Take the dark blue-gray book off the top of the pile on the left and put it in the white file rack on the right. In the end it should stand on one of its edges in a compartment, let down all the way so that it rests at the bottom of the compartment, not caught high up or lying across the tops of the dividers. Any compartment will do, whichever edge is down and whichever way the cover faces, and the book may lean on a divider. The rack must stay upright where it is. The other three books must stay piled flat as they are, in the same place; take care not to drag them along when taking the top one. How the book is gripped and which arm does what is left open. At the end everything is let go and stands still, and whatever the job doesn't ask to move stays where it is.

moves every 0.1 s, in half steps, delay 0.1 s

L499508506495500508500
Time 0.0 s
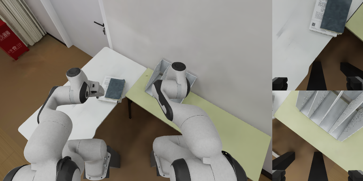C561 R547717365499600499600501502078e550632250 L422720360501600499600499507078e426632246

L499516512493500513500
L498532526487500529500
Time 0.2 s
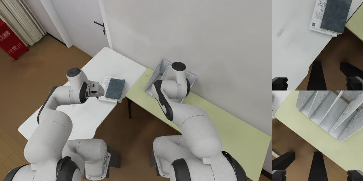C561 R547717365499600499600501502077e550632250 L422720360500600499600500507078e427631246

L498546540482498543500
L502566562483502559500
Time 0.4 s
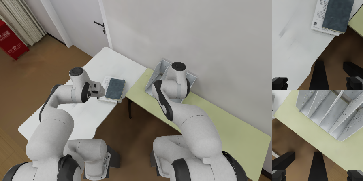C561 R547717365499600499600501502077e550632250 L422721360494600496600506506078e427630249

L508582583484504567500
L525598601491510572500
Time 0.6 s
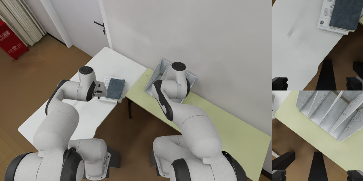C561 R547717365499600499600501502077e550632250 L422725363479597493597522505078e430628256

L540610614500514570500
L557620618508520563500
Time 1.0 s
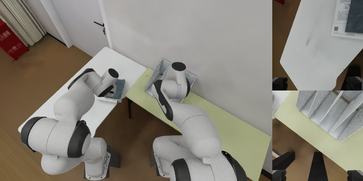C561 R547717365499600499600501502077e550632250 L427738376443582498582557497078e432626283

L587630598523530538500
L595628585525530530500
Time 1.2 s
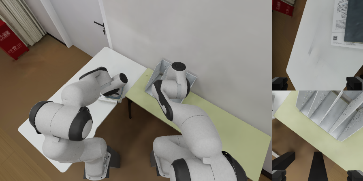C561 R547717365499600499600501502077e550632250 L432746383434575508574566494078e432628297

L601628576526532526500
L607630560528534521500
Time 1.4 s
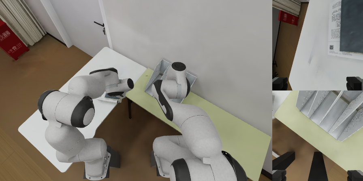C561 R547717365499600499600501502077e550632250 L439755389430569519568573491078e432632310

L608630550529534517500
L599622537525532510500
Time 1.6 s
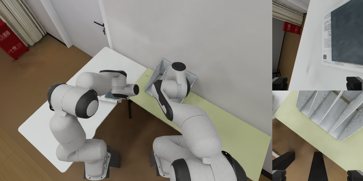C561 R547717365499600499600501502077e550632250 L447763393429563531564576490078e434637320

L586612530522528506500
L566592524518522504500
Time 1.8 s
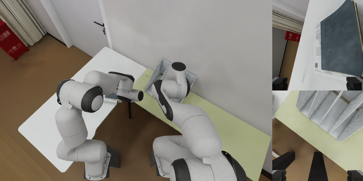C561 R547717365499600499600501502077e550632250 L455772394431560541561578489078e437643328

L552576519516518503500
L537556515512514501500
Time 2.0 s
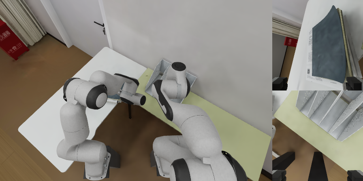C561 R547717365499600499600501502077e550632250 L460778395434558547560579488078e440648333

L527542513510510501500
L515526511508506503500
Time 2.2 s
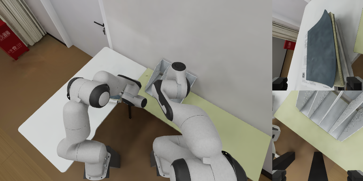C561 R547717365499600499600501502077e550632250 L463782396436557551560579487078e442651335

L507514511506502503500
L503508508
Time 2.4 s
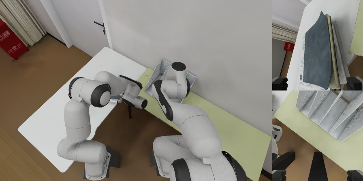C561 R547717365499600499600501502077e550632250 L464784396437557552560579487078e443652336

L501506506
L499508506
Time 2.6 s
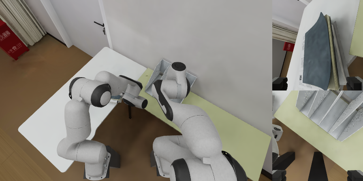C561 R547717365499600499600501502077e550632250 L464784396437557553560579487078e443653337

L500508504
L500508502
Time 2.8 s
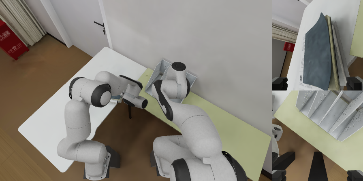C561 R547717365499600499600501502077e550632250 L464784397437556553560579487078e443653337

L500508502
L500504500
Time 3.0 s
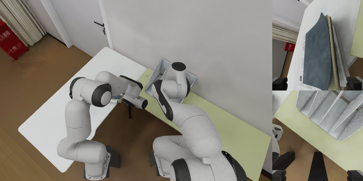C561 R547717365499600499600501502077e550632250 L464784397436556553559580488078e443653337

hold
hold
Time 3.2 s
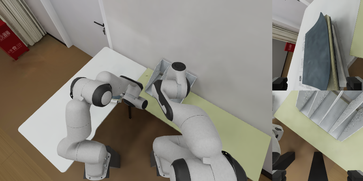C561 R547717365499600499600501502077e550632250 L464785397436555554559580488078e444654337

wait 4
L493512505
L487526513
L480540518
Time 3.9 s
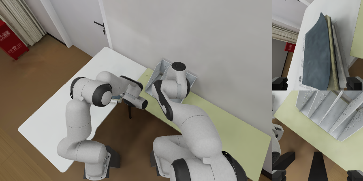C561 R547717365499600499600501502077e550632250 L464785397436555554559580488078e444654338

L478552520
L480560520
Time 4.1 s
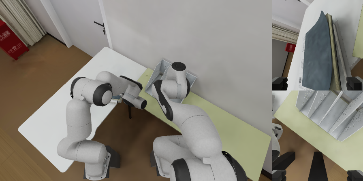C561 R547717365499600499600501502077e550632250 L462787399436554554558581489078e443656339

L482562520
L480556524
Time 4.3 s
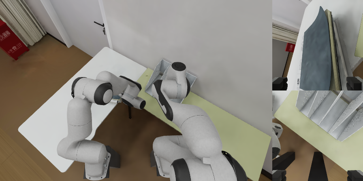C561 R547717365499600499600501502077e550632250 L460790400435553554558581489078e443658341

L475550530
L473538532
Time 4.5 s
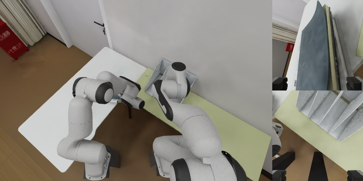C561 R547717365499600499600501502077e550632250 L458794402435553554557581489078e443661343

L471532531497500494500
L473522528497500494500
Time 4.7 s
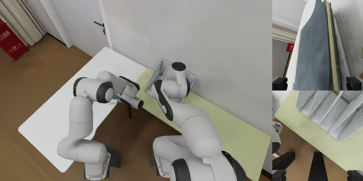C561 R547717365499600499600501502077e550632250 L455796404434552555556582490078e443663345

L476516524497500492500
L482512516495500491500
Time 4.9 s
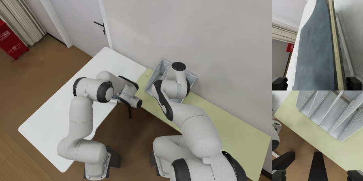C561 R547717365499600499600501502077e550632250 L453797406434552555556582490078e442664345

L487510511495500491500
L493506507495500491500
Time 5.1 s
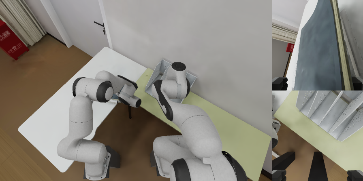C561 R547717365499600499600501502077e550632250 L451797407434552555557582490078e442664346

L498504504495500493500
L498500504495500493500
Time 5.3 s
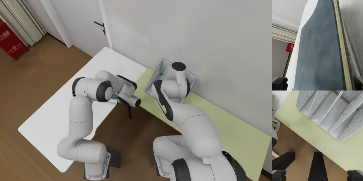C561 R547717365499600499600501502077e550632250 L451797408435552555557582490078e441664346

L498496502495500493500
L498492502495502493500
L498486502495502493500
L496480502495502493500
L496474502495502493500
L494468499495502493500
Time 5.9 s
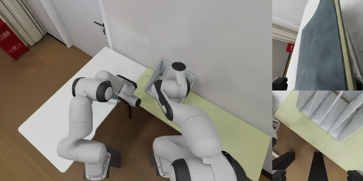C561 R547717365499600499600501502077e550632250 L451796408435552555557582491078e441664345

L492464497493502493500
L489456493492502495500
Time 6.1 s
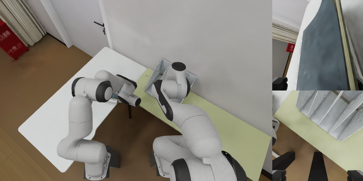C561 R547717365499600499600501502077e550632250 L451795409435552555558581491078e441663345

L485450491490502495500
L483446488490502497500
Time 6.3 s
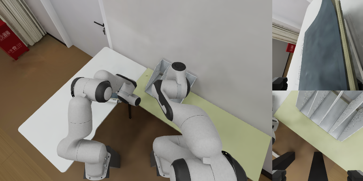C561 R547717365499600499600501502077e550632250 L451793410435552556558581492078e441662344

L481442488490500497500
L479440486490500497500
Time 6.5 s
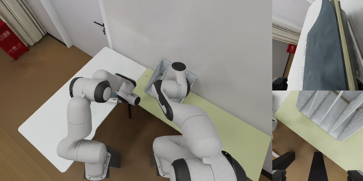C561 R547717365499600499600501502077e550632250 L450791410435552556558581492078e440660343

L479440486490500495500
L484452482488500495477
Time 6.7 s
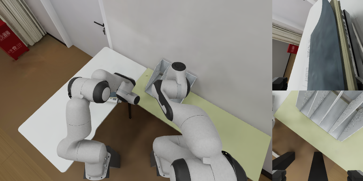C561 R547717365499600499600501502077e550632250 L449787411435551557557581492078e439657341

L490462481488500495477
L494474479488500497464
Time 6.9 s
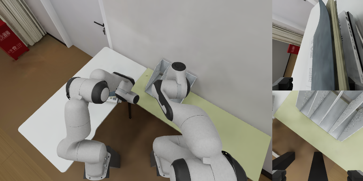C561 R547717365499600499600501502077e550632250 L448785411436551557558581492054e438655340

L498484480488500497483
L498486480488500497460
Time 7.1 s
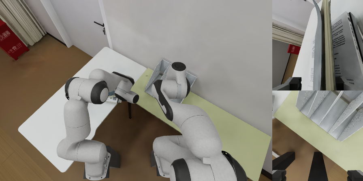C561 R547717365499600499600501502077e550632250 L448784411436551557558581492030e438654339

L498482480488498497481
L498482480490498495483
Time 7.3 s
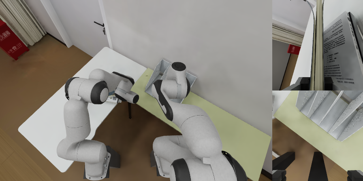C561 R547717365499600499600501502077e550632250 L448783411436551557557581491017e438654339

L500482482490498495484
L500484482490500495484
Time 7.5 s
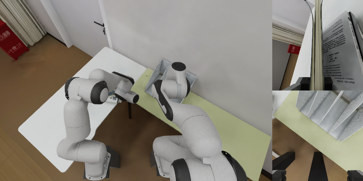C561 R547717365499600499600501502077e550632250 L448783411435552556557581491017e438654339

L500486482490500495490
L500486482490500495490
